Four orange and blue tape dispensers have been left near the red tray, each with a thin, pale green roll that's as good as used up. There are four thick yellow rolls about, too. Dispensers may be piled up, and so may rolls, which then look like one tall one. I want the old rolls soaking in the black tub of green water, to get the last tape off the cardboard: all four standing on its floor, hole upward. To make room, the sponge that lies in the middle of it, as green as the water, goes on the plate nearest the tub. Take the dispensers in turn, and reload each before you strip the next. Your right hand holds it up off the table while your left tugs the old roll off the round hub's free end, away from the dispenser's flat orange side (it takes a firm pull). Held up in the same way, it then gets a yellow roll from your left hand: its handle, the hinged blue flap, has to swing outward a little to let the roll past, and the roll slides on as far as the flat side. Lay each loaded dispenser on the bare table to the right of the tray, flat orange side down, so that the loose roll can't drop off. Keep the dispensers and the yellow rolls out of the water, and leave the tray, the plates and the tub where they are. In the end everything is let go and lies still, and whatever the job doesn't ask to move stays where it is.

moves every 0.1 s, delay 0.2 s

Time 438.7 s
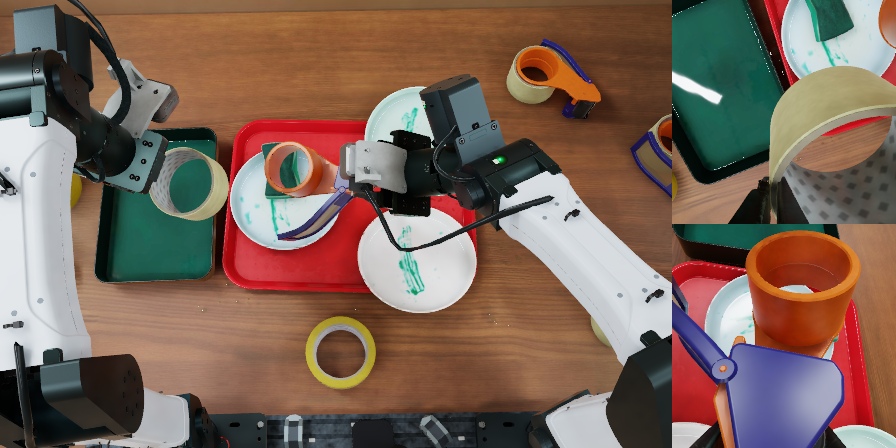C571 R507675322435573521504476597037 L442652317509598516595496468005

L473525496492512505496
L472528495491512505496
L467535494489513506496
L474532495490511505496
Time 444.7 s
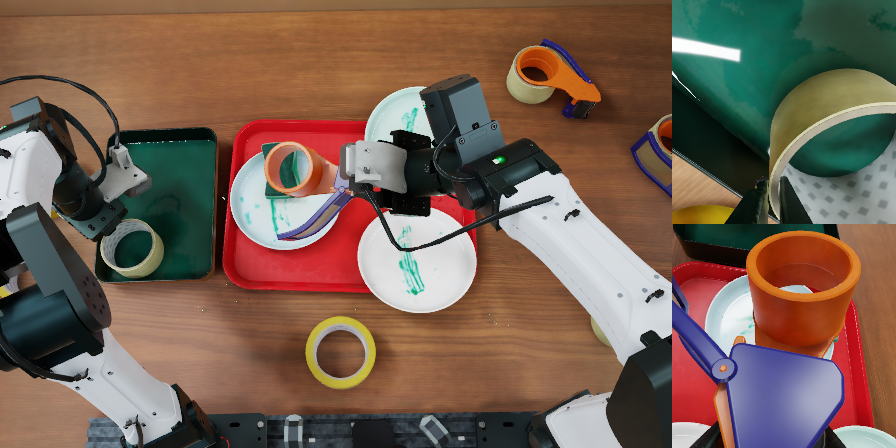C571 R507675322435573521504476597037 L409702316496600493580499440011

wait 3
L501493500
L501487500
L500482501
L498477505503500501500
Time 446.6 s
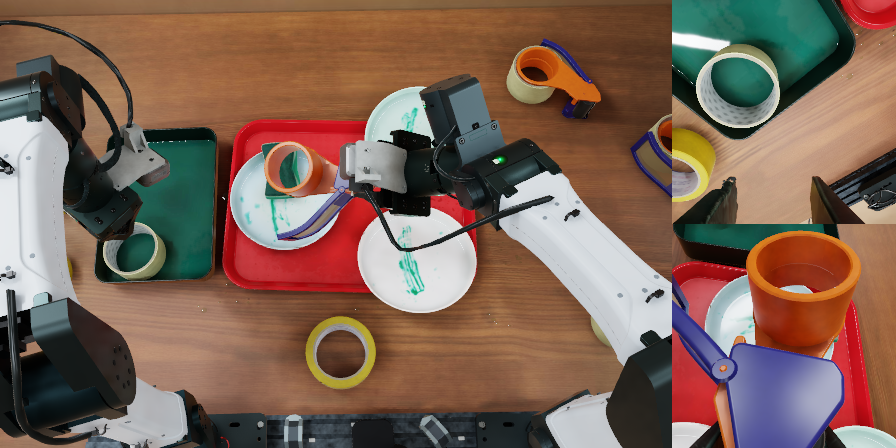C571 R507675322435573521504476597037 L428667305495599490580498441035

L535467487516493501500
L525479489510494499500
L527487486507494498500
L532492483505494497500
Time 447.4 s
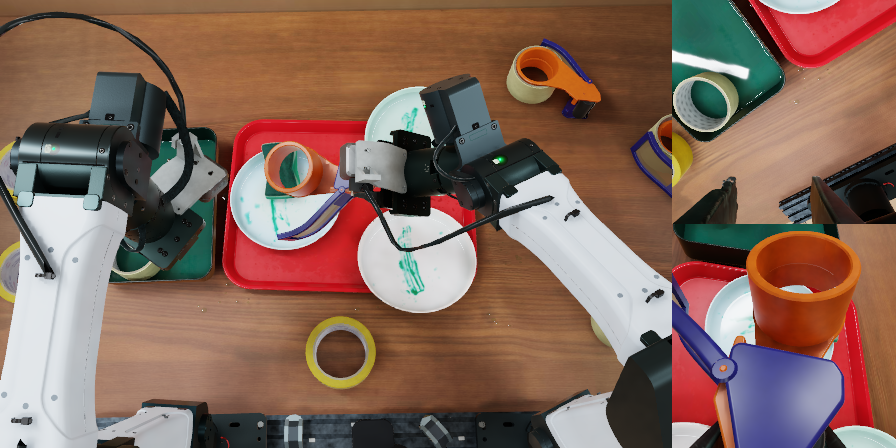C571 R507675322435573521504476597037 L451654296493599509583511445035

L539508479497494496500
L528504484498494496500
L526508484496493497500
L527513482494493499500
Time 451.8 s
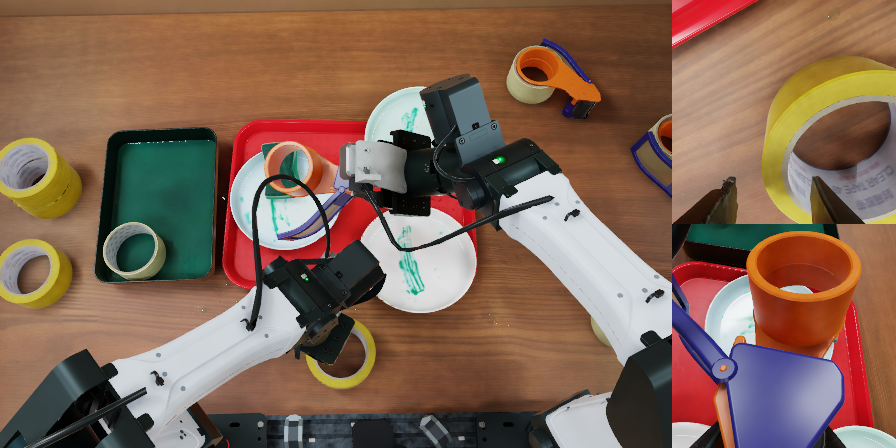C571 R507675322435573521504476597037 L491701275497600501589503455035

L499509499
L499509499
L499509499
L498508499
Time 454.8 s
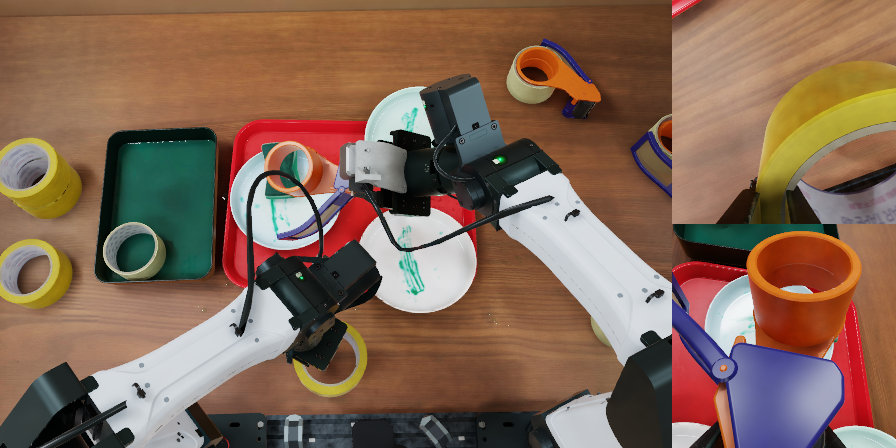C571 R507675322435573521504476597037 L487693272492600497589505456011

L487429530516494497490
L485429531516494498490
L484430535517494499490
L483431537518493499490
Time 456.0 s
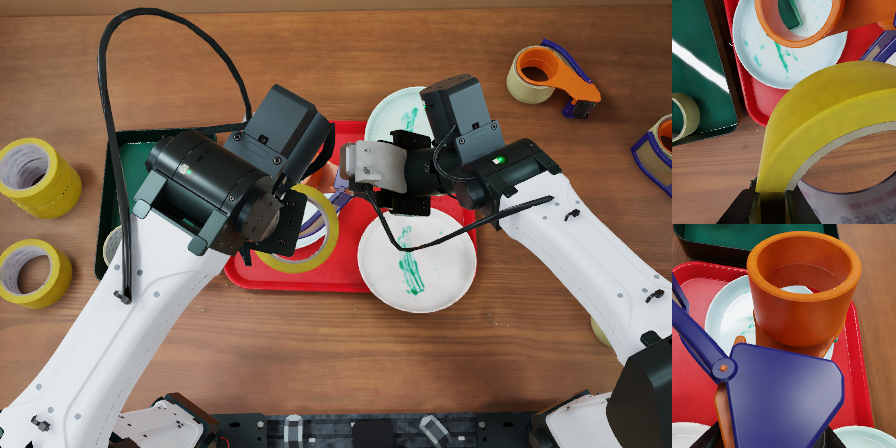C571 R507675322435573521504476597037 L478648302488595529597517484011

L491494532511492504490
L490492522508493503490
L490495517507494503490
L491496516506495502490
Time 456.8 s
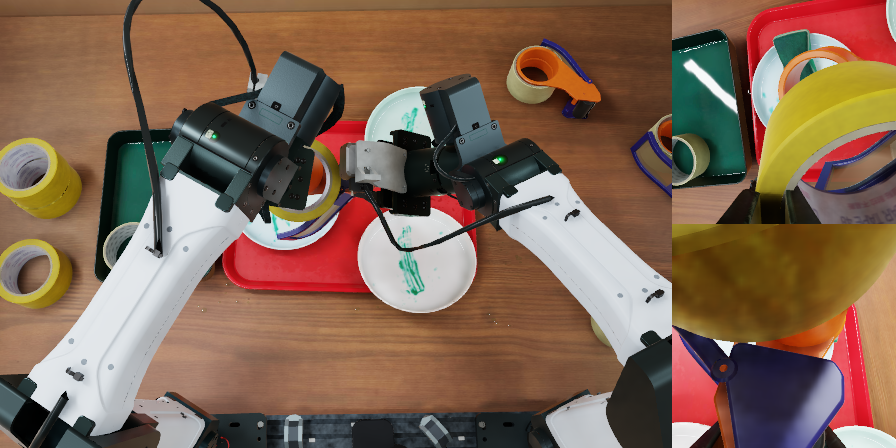C571 R507675322435573521504476597037 L479652316483590539597521493011

L490501511504496502490
L491501510504497502490
L491499508503497503490
R498499498 L490497506503497503490
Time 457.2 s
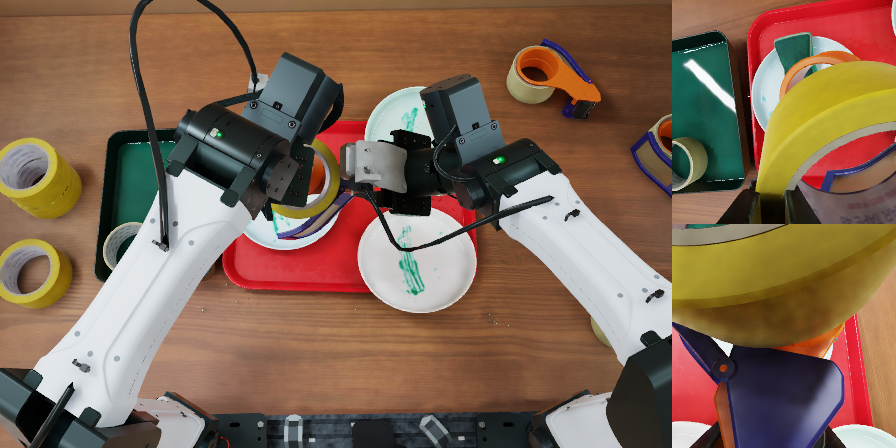C571 R507676323436574521504476597037 L479654318483590540598521494011

R498498497 L490497506502497503490
R498499498 L490497506502497503490
R498499498 L490497506502497503490
R498499498 L491497506502497503490
R498499498 L493497505502498503490
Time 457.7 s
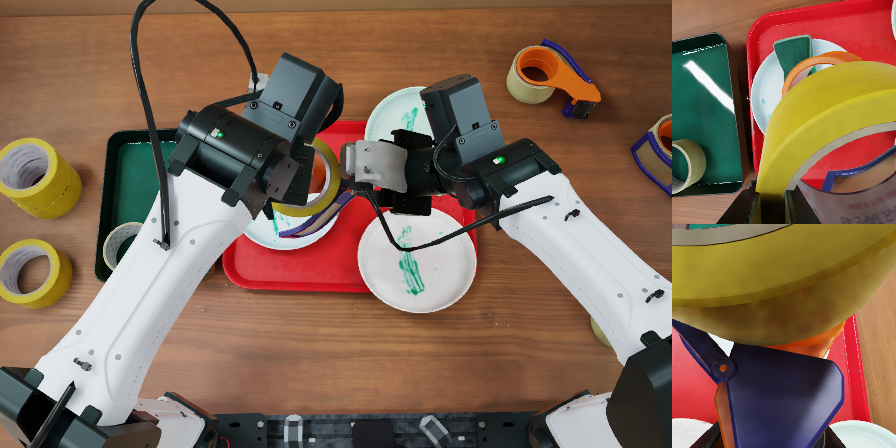C571 R507676323436574522504475597037 L479654318482590540598521495011

L495496504502499502490
R501501501 L497496502
R502502503501502498490 L499495501
R503502503501502498490 L501495500
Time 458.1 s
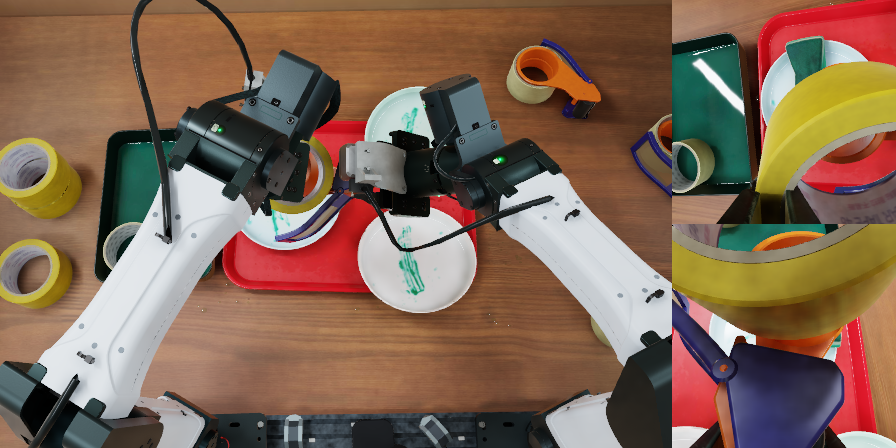C571 R506675322434572519503477597037 L477655320479589540597524497011

R503502503501502498490 L502495500
R502502503501502498490 L501495500
R502502502 L502496500
R501501501 L501496500
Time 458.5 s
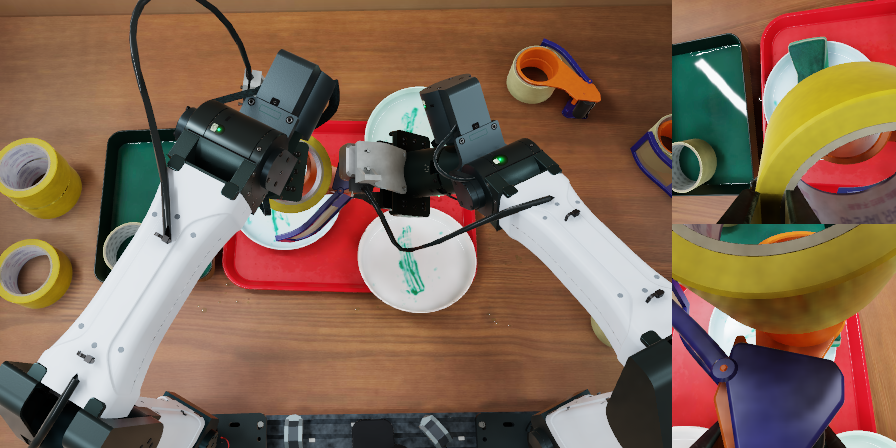C571 R507675322434573520503477597037 L477655320478589540597525498011

L501496500
L501496500
L501496500
L501496500
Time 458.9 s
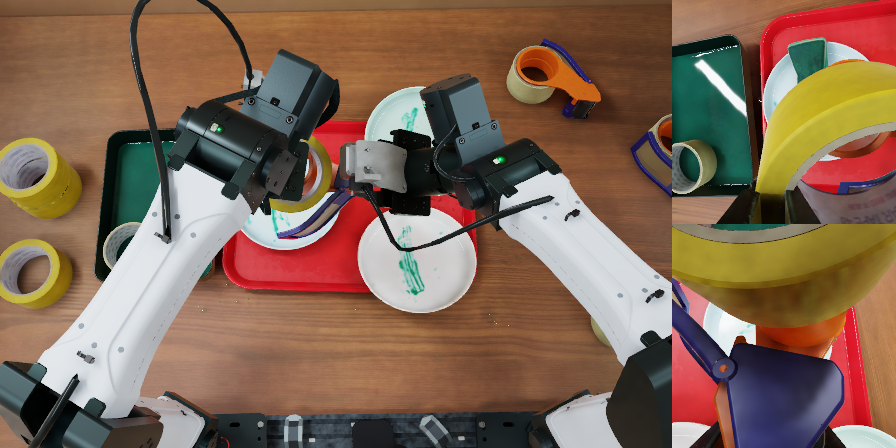C571 R507675323435573521504476597037 L477655320478589541597525497011

L501497499
L501498499
L501498499
hold
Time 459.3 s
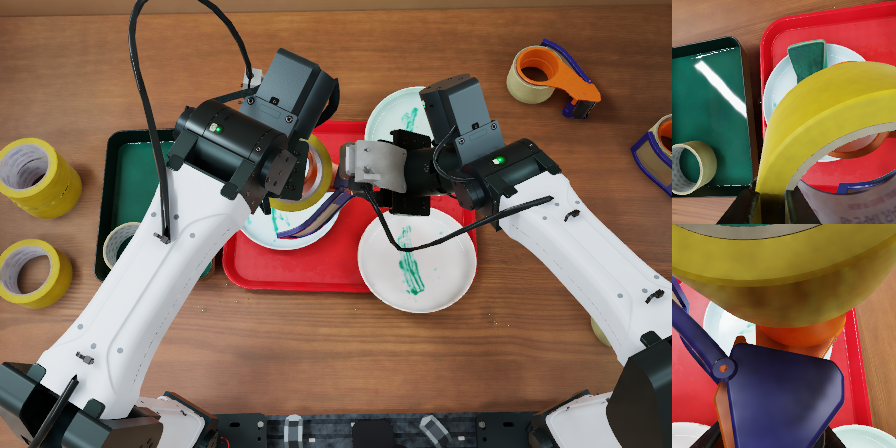C571 R507675323436573521504476597037 L477654320479589541597525497011

hold
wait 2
L501503502501500498490
L500506505502500498490
L499508503
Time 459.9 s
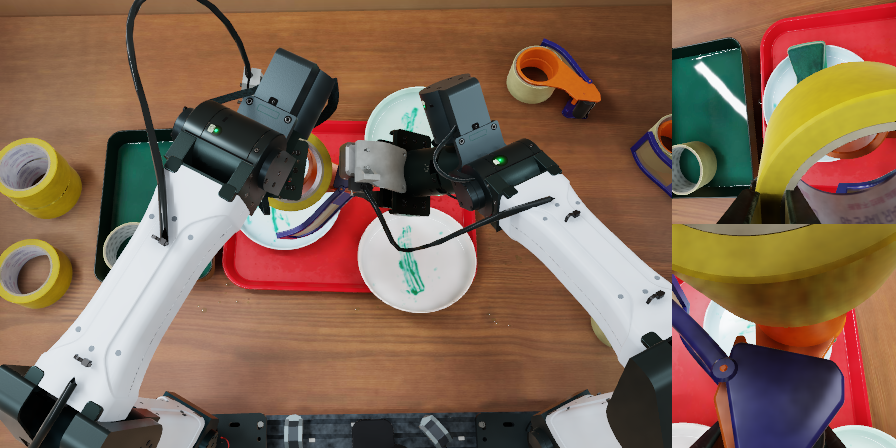C571 R507675322435573521504476597037 L477654320479588542597524497011

L496515500
L495520499496500502490
L495520500496500501490
L495521499495500502490
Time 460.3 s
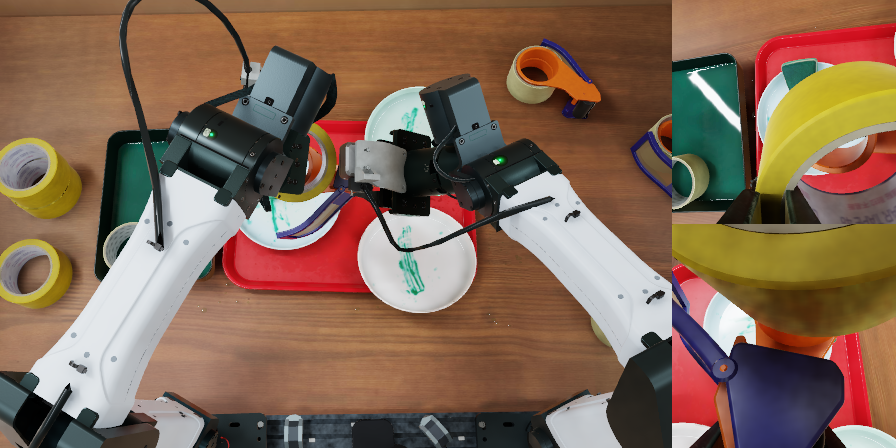C571 R507675322435573521504476597037 L478653322482587547598521498011

L495520500496500502490
L496519499496500502490
L495517498495500502490
L495515497495500502490
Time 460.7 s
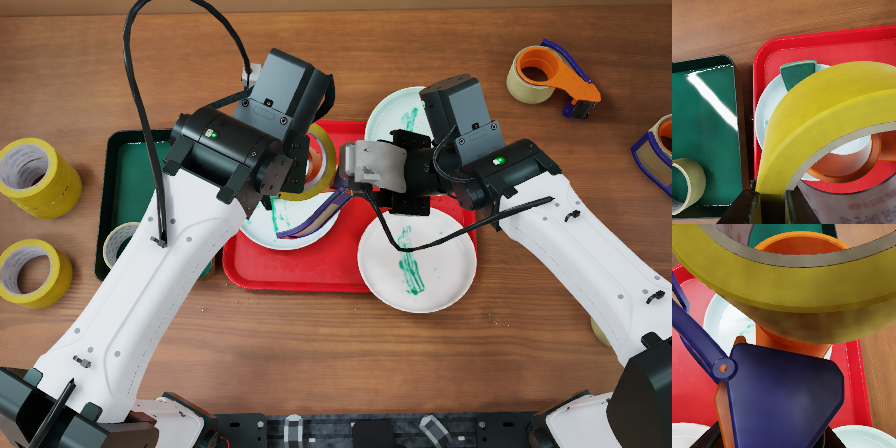C571 R507675322435573521504476597037 L478655324483587547598520498011

L496514497496500502490
L496514497496500502490
L496514497496500502490
L497511497496500502490
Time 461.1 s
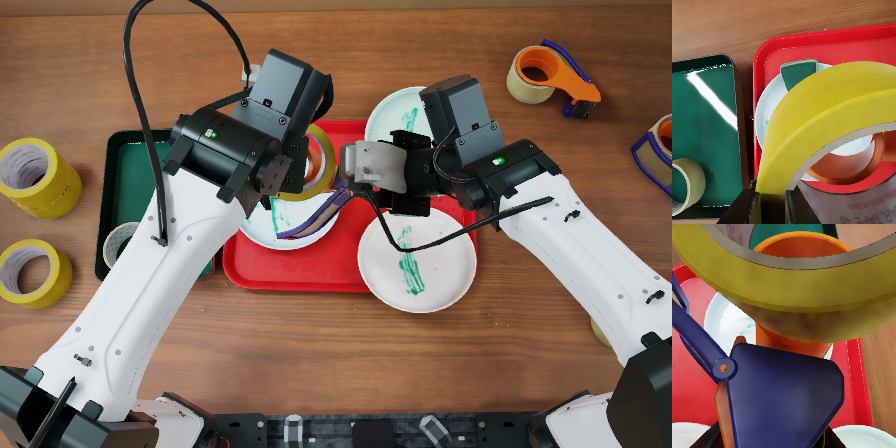C571 R507675322435573521504476597037 L478656324483587546598520498011

L498507499
L499505499
L499505499
L500505500
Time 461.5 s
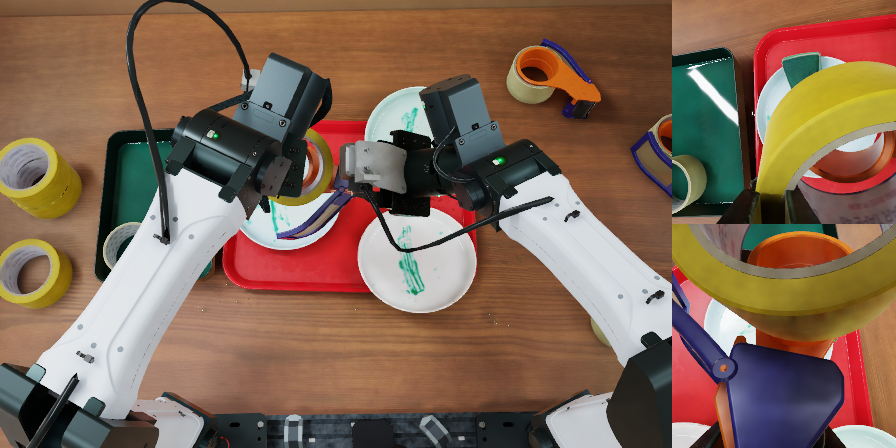C571 R507675322436573521504476597037 L477658323482588545598521498011

L500504500
L500503500
L500503500
L500502500
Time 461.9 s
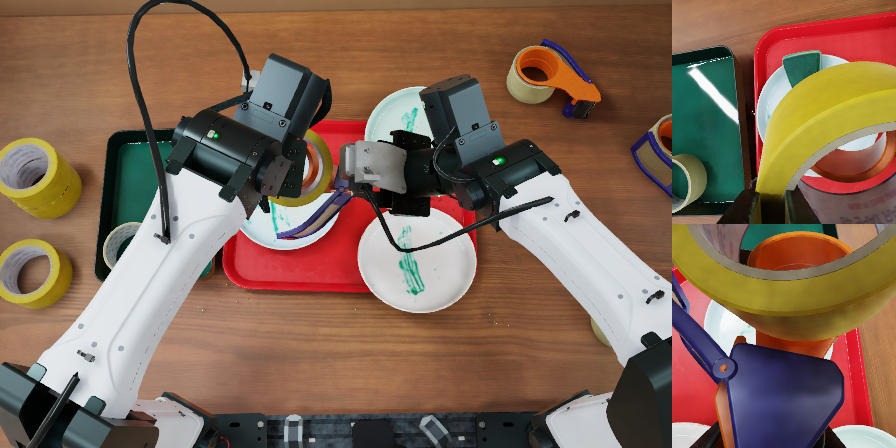C571 R507675322436573521504476597037 L477658323482588544598522497011

hold
hold
hold
hold
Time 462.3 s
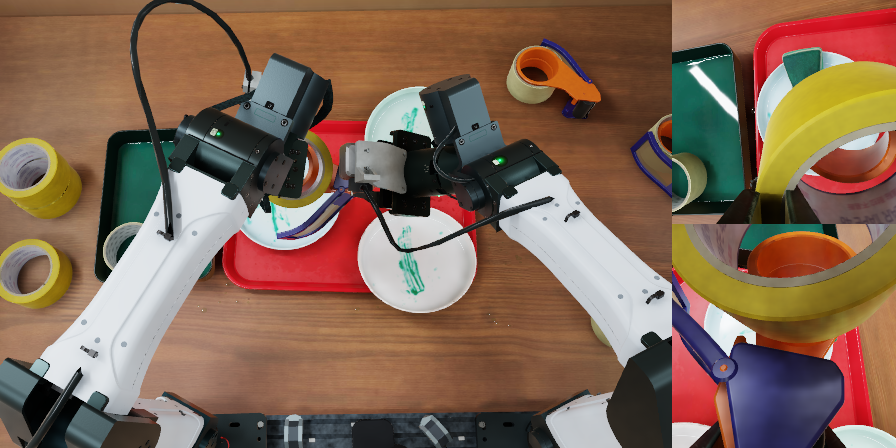C571 R507675322436573521504476597037 L477659323481588543597522497011

L498501501
L497503502
L496504503
L496504504
L497503504
L497503504
L497503504
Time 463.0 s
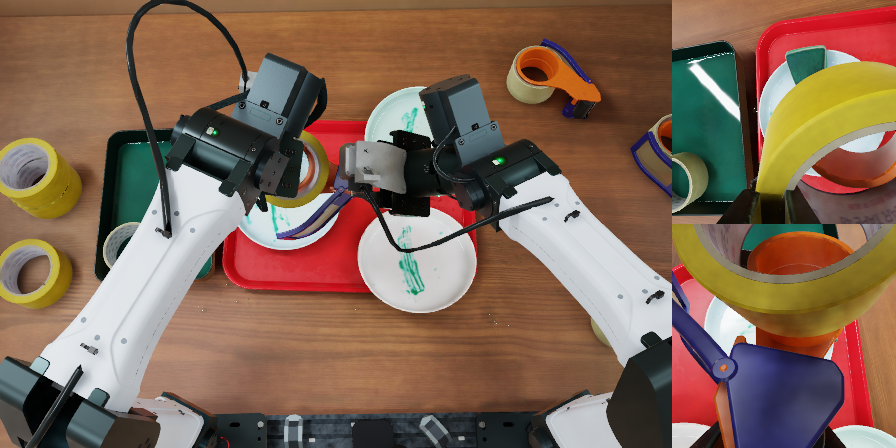C571 R507675322435573521504476597037 L475660323481589542598522497011

L497503504
L497504504
L498504503
L496505504499500499490
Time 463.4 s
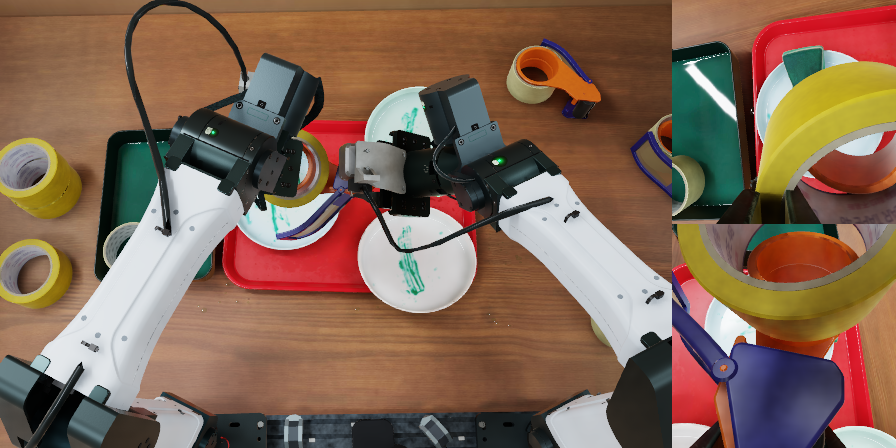C571 R507675322435573521504476597037 L475661324483589542598521496011

L494505506498502496490
L493506507496503492490
L492506507496505491490
L493505507496505490490
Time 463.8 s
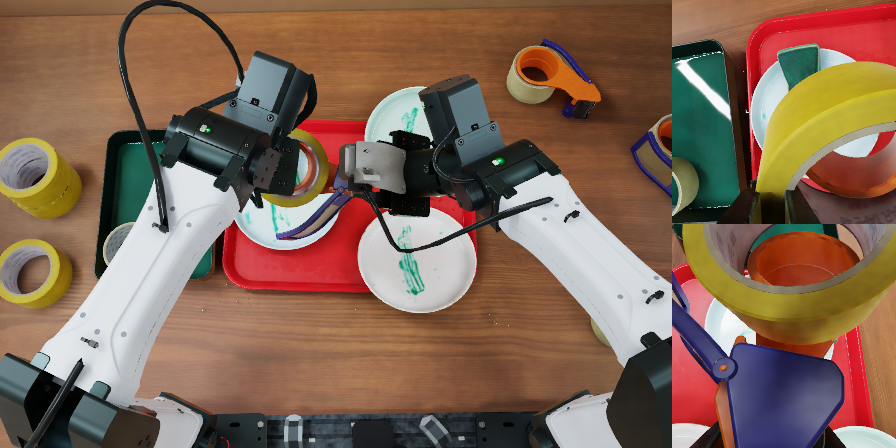C571 R507675322435573521504476597037 L475662325487591540598517495011

L493505507496506490490
R502501501 L494505507496506490490
R502501502 L495505508497506490490
R502501501 L497505508497506491490
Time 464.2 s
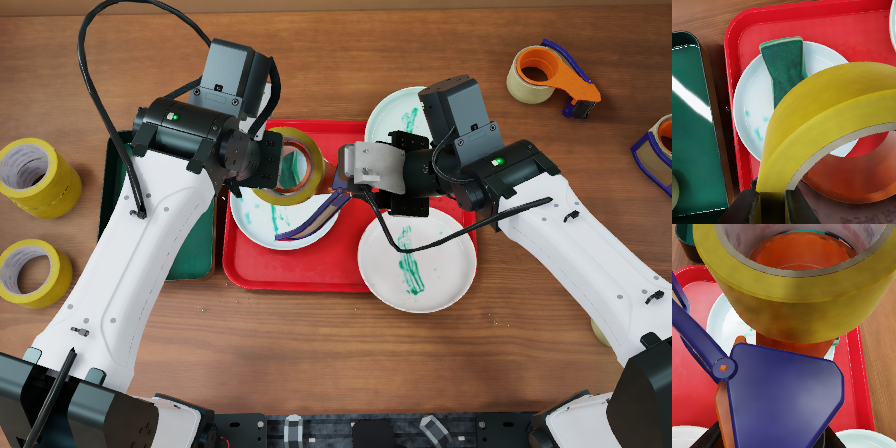C571 R506675322435573520503476597037 L472663326501594534599503490011

R502501502 L499505508498506491490
R502500502 L499503507499505494490
R502500502 L501502507500504495490
R502500502 L502503506500503496490
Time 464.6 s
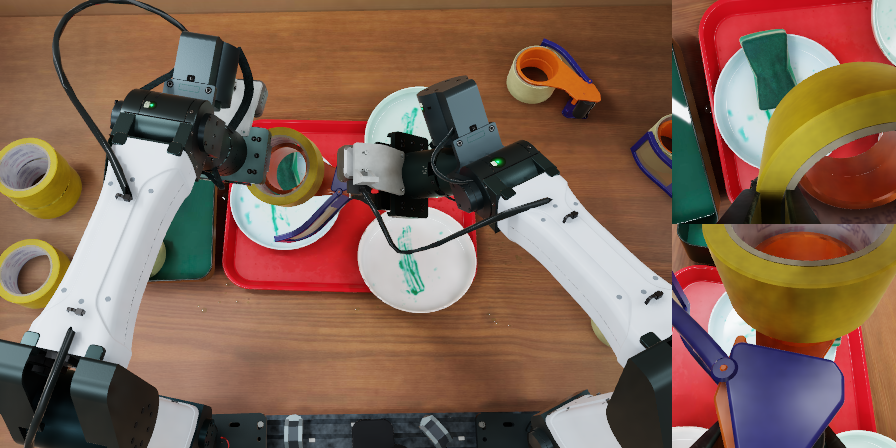C571 R506675322435573520503476597037 L471666327513595529599491486011

R501500502 L503504507500503496490
R501499502 L502502506501503497490
L501500504
L500498503
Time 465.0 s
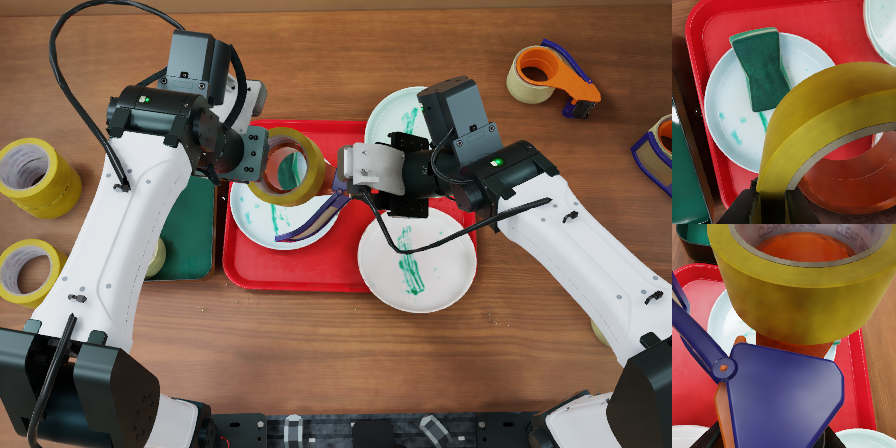C571 R506675322435573520503476597037 L471667328517595526598487484011

L500499503
L500499503
L500499503
L500499502
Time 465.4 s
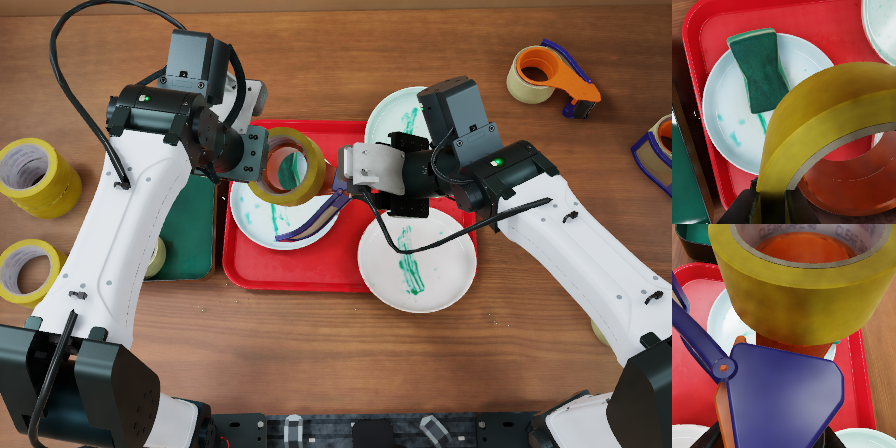C571 R506676322435573520504476597037 L471667328518595526598487483011

L500499502
hold
hold
L498503499499499500490
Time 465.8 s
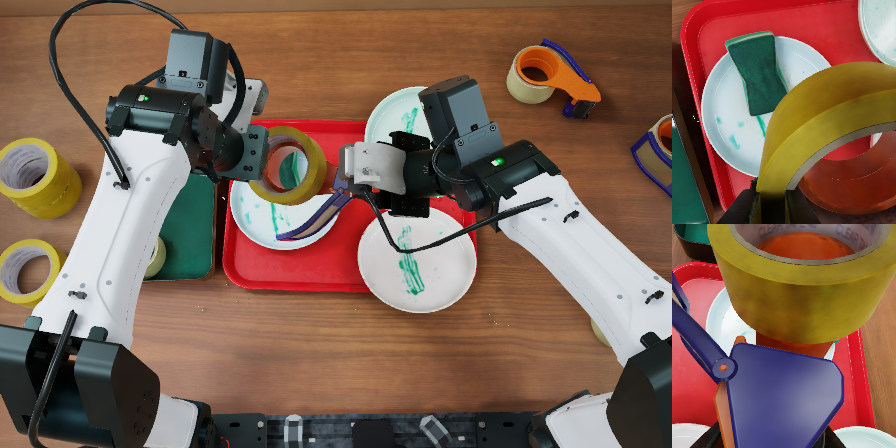C571 R507676322435573521504476597037 L471667328519594527597486482011

L498507497497500500490
L498507497
L499506497
L499505497
L499505497
L499505497498500501515
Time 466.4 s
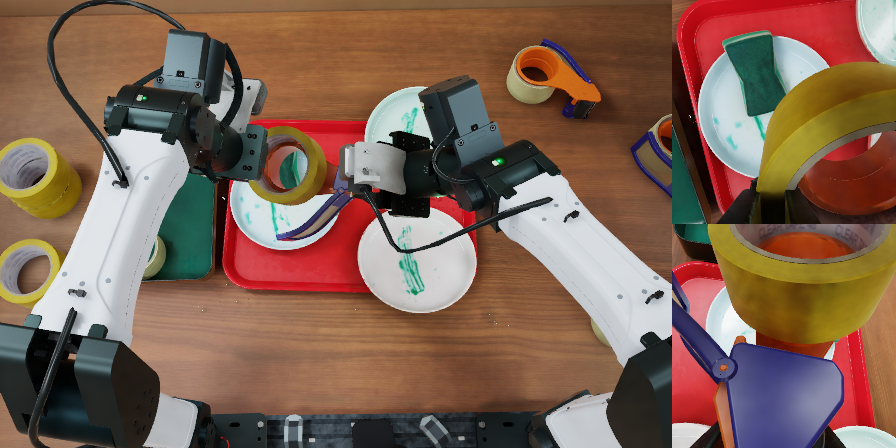C571 R507676322435574521504476597037 L471668329520594526597484482011

L499505497498500501515
L499504497499500501512
R498498500 L500503498
R496496500 L501501498
R496496500
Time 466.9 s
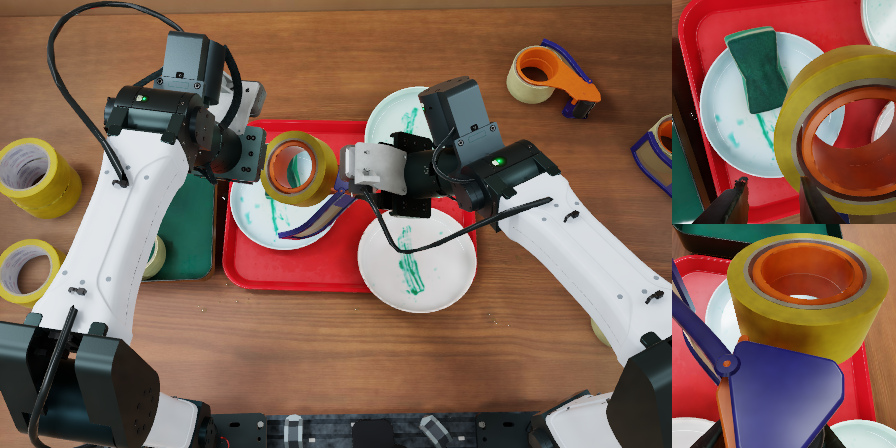C571 R508676322437575521505476597036 L470669328519595525597485482025

R496496499 L502499500
R497497500
R497497499 L499490497
R498498499 L497481494
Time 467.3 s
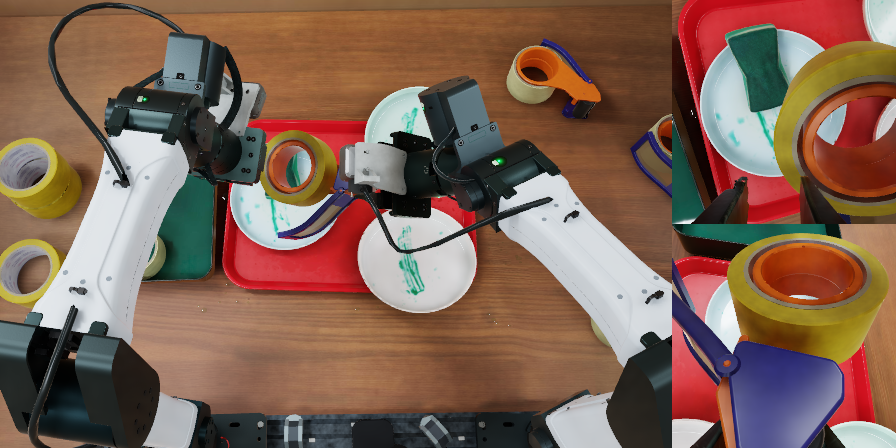C571 R507676322436574521504476597036 L470669328519595525597485482025

L493473494
L490463500505500499500
L481461503506500499500
L474461504507500499500
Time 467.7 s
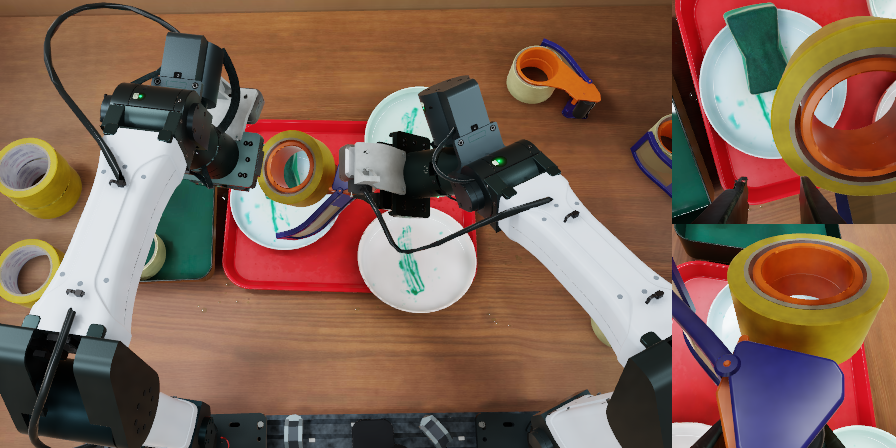C571 R507676322436574520504476597036 L469667325518596520597485483025

R510489502497503500490 L469464505508500499500
R520478504494506500490 L469467505508501498500
R527471506492507500490 L472469504507502498500
R532471508492509501490 L484475504507503498500
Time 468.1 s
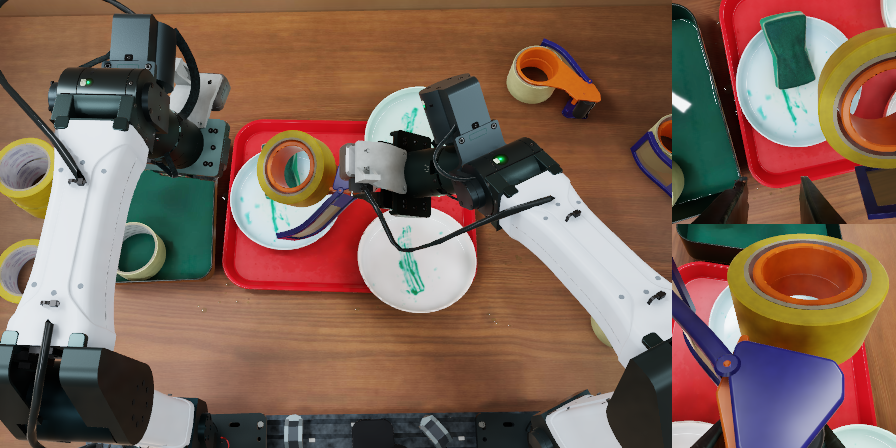C571 R508674322436575519505479598036 L459659325516596522598487485025

R535473507490510501490 L496483504506503498500
R537477505488510501490 L503489503504503498500
R525485504492507502490 L503489503503502497500
R525491506491507502490 L503489503503501497500
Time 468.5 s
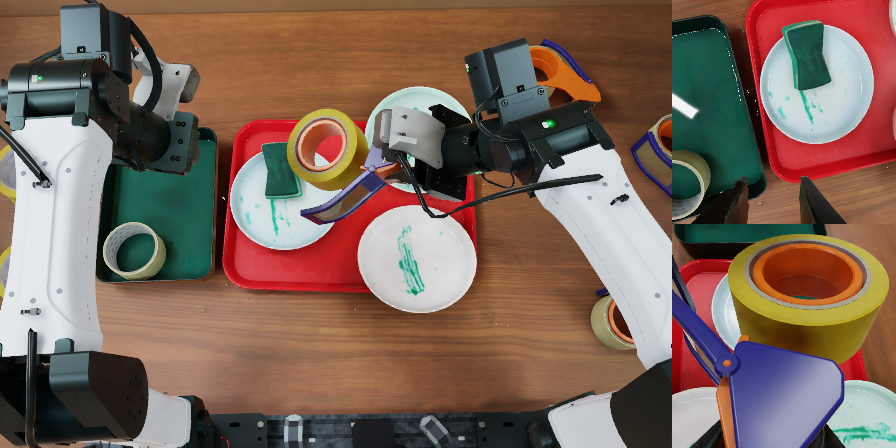C571 R519664323439577518515490598036 L453655326516595525598487484025

R530497503486507502490 L503489503503501497500
R536497505485508502490 L502492502502500498500
R538499508486509502490 L501495501
R538502506485509502490 L500497501
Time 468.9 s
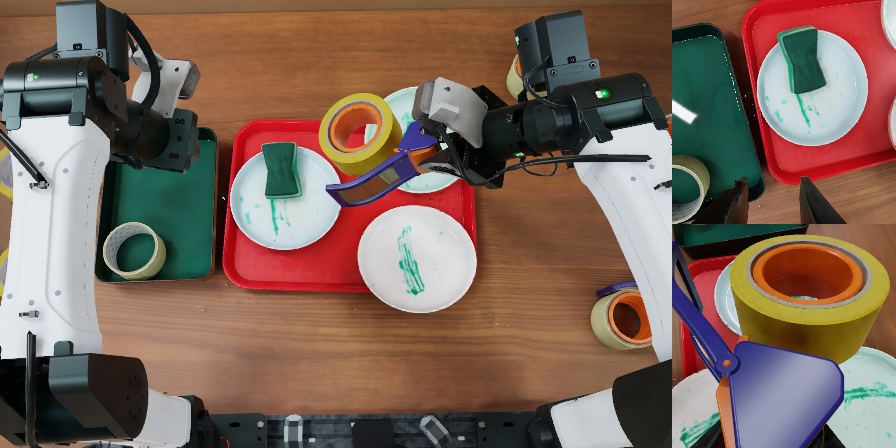C571 R529658324439578515525500597036 L453654326518595527598486483025

R535504505485507503490
R536508506485507504490
R537511506485507504490
R536513505485507504490
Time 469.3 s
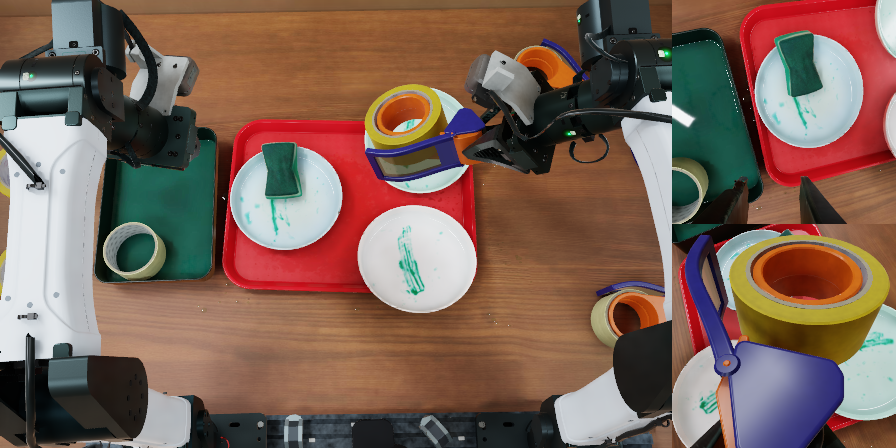C571 R542655327440580511537515592036 L453652326519594527597486482025

R535517505490506505490
R535520505494505506490
R536522503495505507490
R525520499495503507490
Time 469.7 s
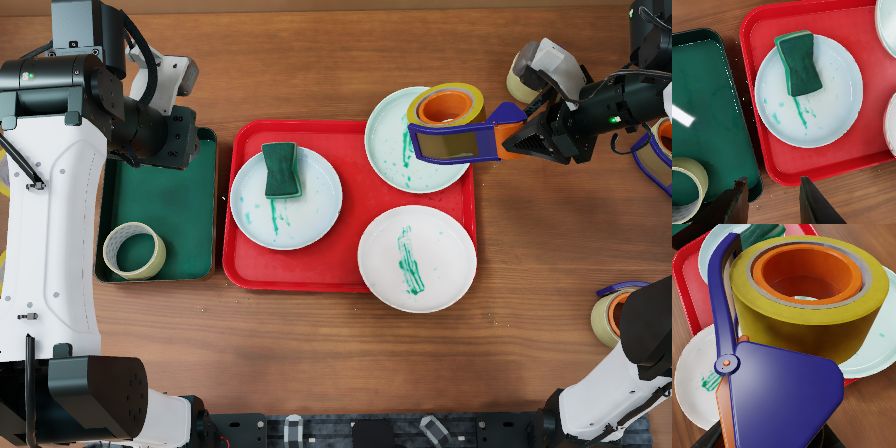C571 R555657330440579509545525586036 L453652326519594527597485482025

R523525498494502507490
R523529497494502508490
R528535497493504509490
R522533495492503508490
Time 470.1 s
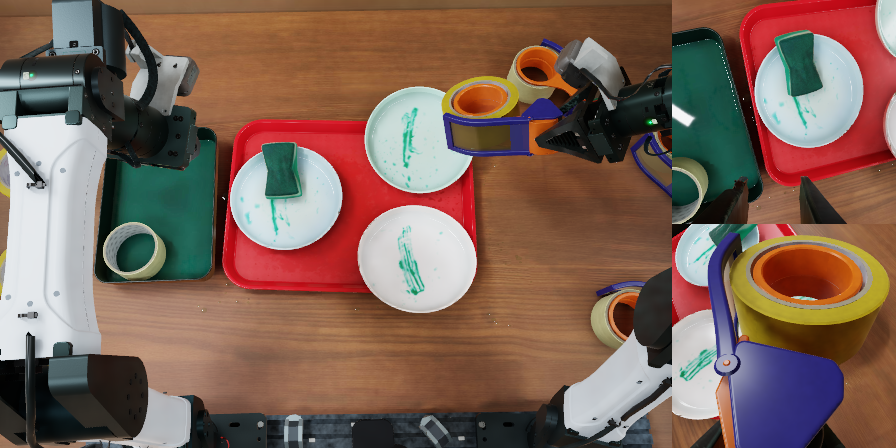C571 R565661332438577514550525583036 L453652326519594527597485482025

R520534496496502507490
R520535497500502508490
R525539496502503509490
R519535493499502508467
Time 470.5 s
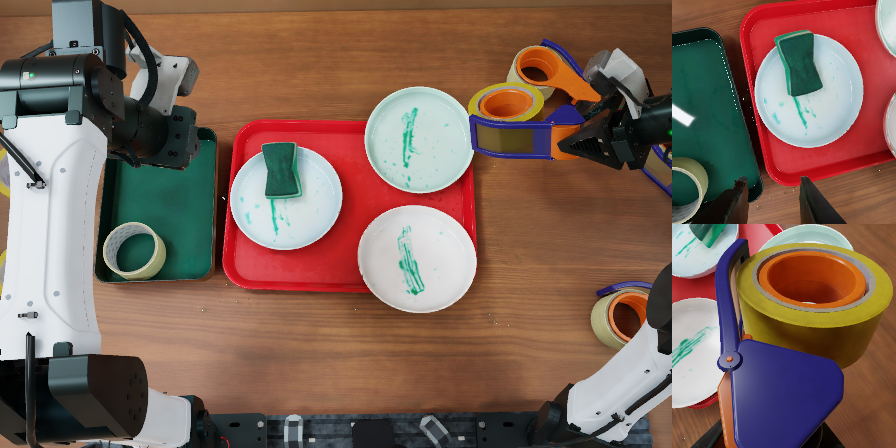C571 R575668334437575517553526581035 L453652326519594527597485482025

R515535493501501508467
R515537495505501508467
R518542495507502509490
R513536491503502509490
